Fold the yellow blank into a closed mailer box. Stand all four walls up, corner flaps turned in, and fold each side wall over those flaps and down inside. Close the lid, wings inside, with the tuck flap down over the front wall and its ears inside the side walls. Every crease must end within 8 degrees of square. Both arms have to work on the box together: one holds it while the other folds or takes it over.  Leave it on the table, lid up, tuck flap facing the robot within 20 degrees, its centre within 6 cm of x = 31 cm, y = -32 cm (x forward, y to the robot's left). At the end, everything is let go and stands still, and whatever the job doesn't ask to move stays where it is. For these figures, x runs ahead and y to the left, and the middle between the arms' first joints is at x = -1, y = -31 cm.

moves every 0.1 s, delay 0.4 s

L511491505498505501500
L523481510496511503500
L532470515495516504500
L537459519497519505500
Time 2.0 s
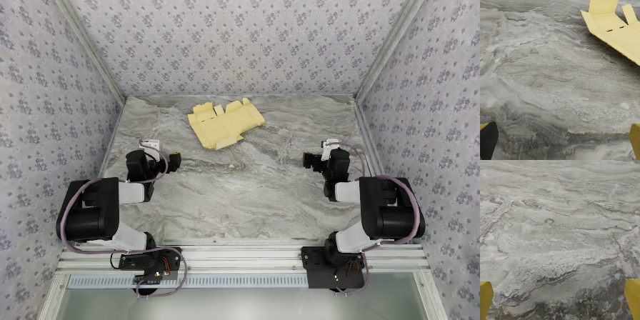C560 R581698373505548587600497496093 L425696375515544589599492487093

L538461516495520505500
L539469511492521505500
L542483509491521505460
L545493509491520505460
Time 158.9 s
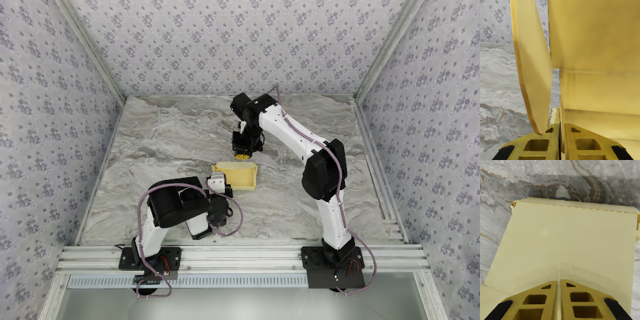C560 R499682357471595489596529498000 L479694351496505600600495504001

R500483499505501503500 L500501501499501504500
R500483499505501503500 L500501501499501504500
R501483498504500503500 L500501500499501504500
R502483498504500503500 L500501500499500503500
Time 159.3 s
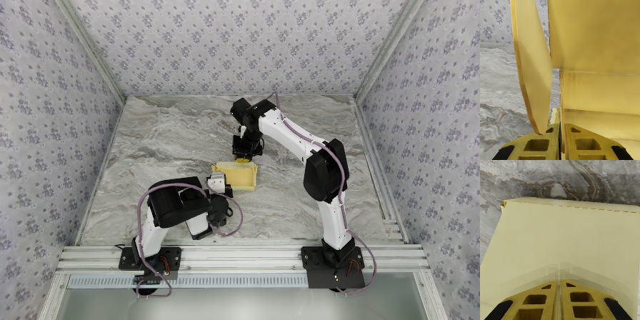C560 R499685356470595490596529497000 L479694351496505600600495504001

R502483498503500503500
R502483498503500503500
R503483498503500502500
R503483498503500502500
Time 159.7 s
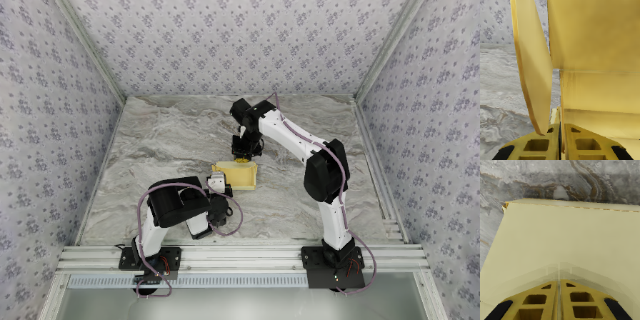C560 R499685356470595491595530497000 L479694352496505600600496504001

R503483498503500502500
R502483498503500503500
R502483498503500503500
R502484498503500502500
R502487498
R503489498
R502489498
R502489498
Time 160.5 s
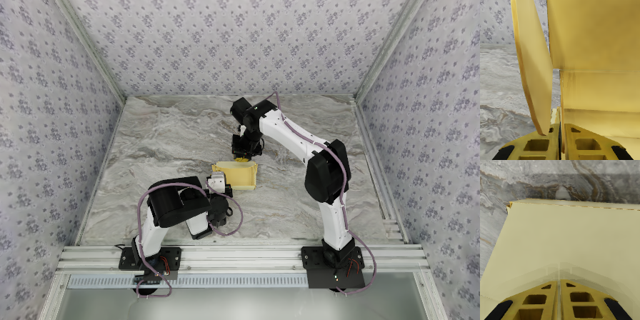C560 R499684356469595492595531497000 L479694352496505600600497504001

R502489497
R502489498
R502489497
R502489498
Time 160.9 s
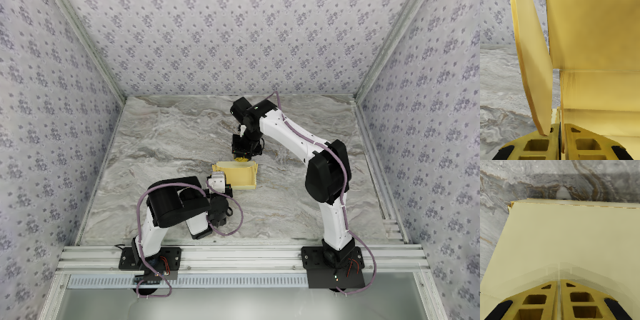C560 R499683356469595492595531497000 L479694352496505600600498504001

R502489497
R502489497
R502489497
R502489497
R502489497
R502489497
R502491497
R502494498
R502495497
R502495498
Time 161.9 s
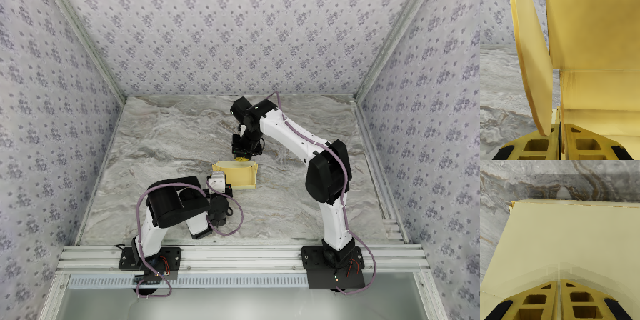C560 R499683356469595493595531498000 L479694352496506600600498504001

R502495498 L500500500500500500524
R502495498 L500500500499500500524
R502495498 L500498500499500499516
R502495498 L501495500500500497500
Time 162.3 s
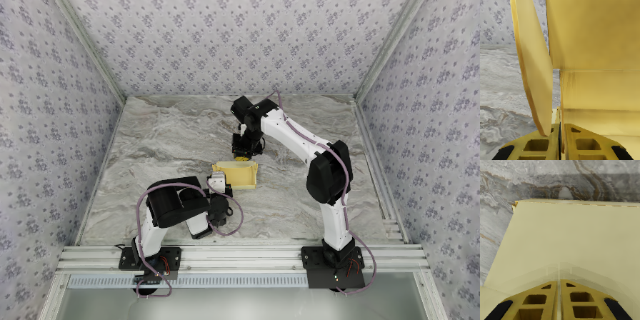C560 R499682356468595493595532498000 L479694352496506600600498504001

R502495498 L502491486502500494500
R502496498 L503491471502500493500
R502496498 L502490458503499493500
R502496498 L500489464503498493500
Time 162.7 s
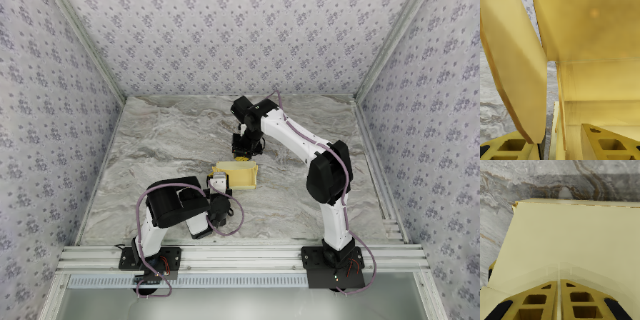C560 R499682356468595493595532498000 L478696351496509600600504504024

R502497498 L496487466500496493500
R502497498 L494485464496495494500
R502497498 L494487468496495495500
R502504497500498500500 L495491465495496499500
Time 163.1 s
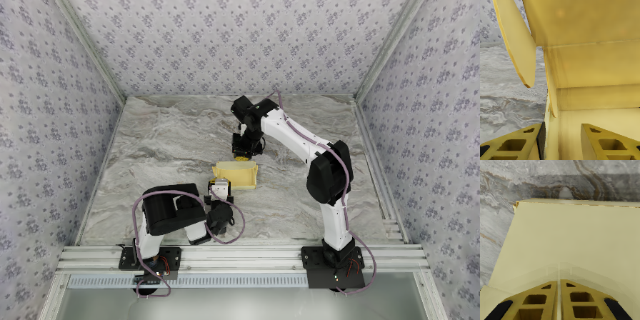C560 R499681356468594494595532498000 L481695343500509600600505499024

R502511497500496500500 L494497462494496503500
R502512498501496501500 L491496466496496503500
R500513496503497501500 L500497468495496501500
R498513494505498502500 L509498471493496500500
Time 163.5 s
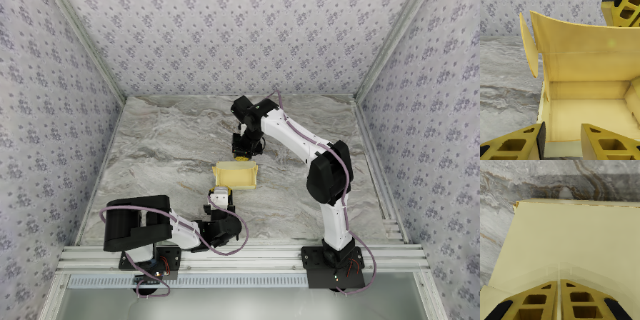C560 R499682356468595493595532498000 L483690333502514599600499498024

R497513492507499503500 L517506474492496500500
R495512493508499503500 L518514476490497502500
R494507499507500503500 L508512484493497502500
R493511502506501503500 L502506490497498500500
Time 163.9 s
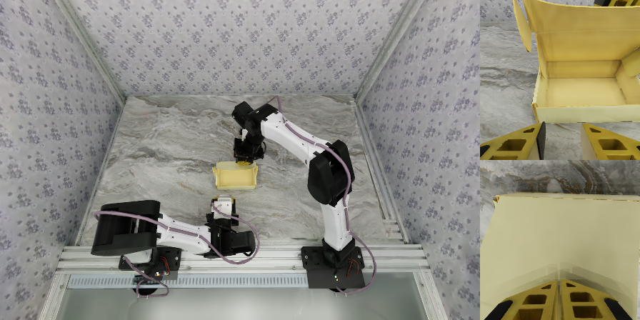C560 R501687354470595491595530498000 L486691324501523597600500499024

R494516503505501503500 L499501495
R496516501504501502500 L501500496
R496515502503501502500 L503499497
R495511505504501503500 L504499497
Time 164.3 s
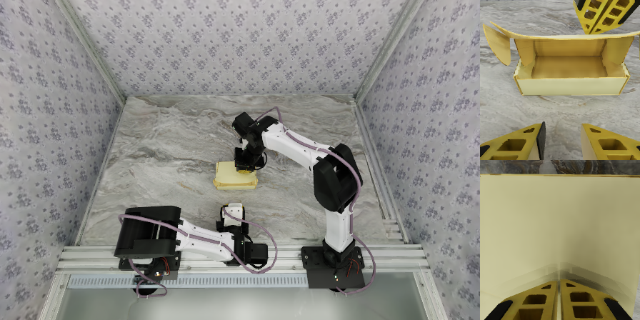C560 R501691349470595494595531501000 L492694318498533594600502502024

R495510504503500503500 L505499497
R496509504503500502500 L505499497
R496506504502500502500 L505499497
R496507503 L505499497
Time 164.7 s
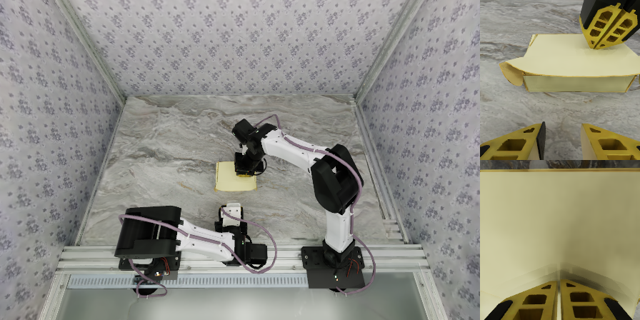C560 R501697348469595495595531501000 L491694318496534594600502504024

R497508503 L505499497
R498511502 L505498498
R498512502 L504497499
R498510502 L502496500
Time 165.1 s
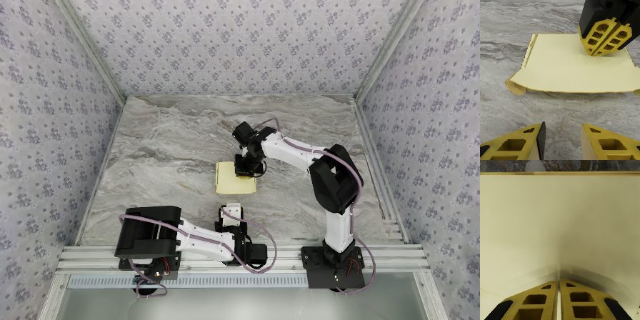C560 R500700348468595496595532501000 L491694318496534594600502504024

R498508502 L501497501
R498507502 L501497501
R498508501 L501497501
R499508501 L502497501
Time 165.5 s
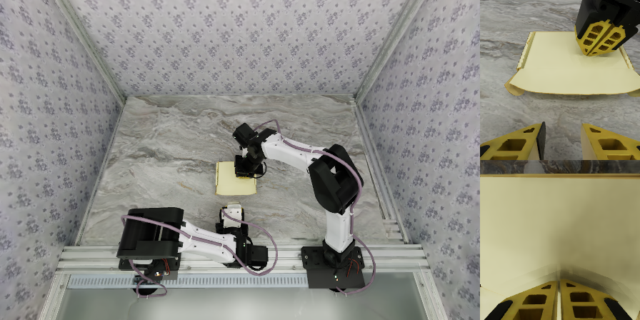C560 R500701348468595497595532501000 L492695317497534594600501503024

R499508500 L502497501
R499508500 L501497501
R499508500 L501497501
R499507500 L501497501
R499507500 L502497501
R499507500 L502497501
R499507500 L501497500
R499507500 L501497500
R499507500 L501497500
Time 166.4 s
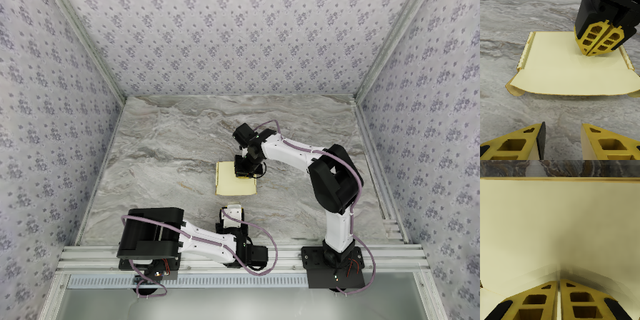C560 R500701349467594498594533501000 L492695317497534594600501503024

R499507500 L501498501
R499506500 L501498501
R500507500 L501498501
R500507500 L501498501
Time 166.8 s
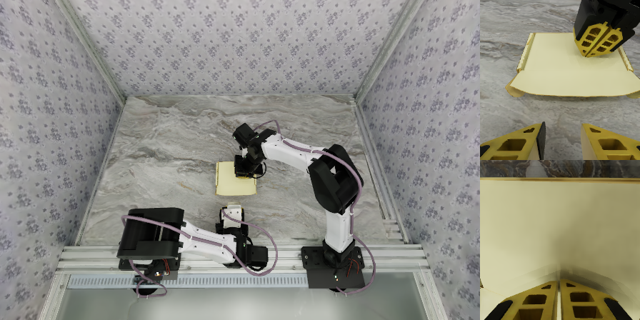C560 R500701349467594498594533501000 L492694317497534594600501503024

R501507500 L501498501
R501507500 L501498501
R500507500 L501498500
R500507500
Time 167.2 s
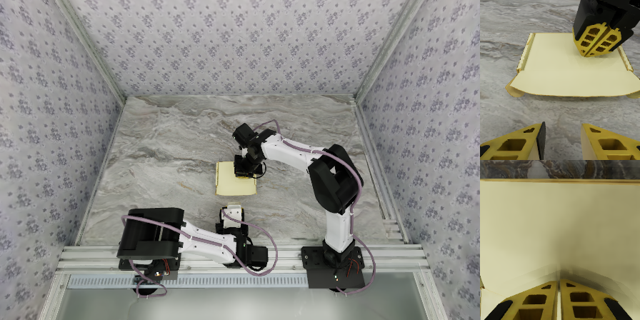C560 R500701349467594498594533501000 L492694317497534594600501503024

R501507500
R501507500
R500507500
R500510500 L504500514494500500476
R501513500 L507500529488500500476
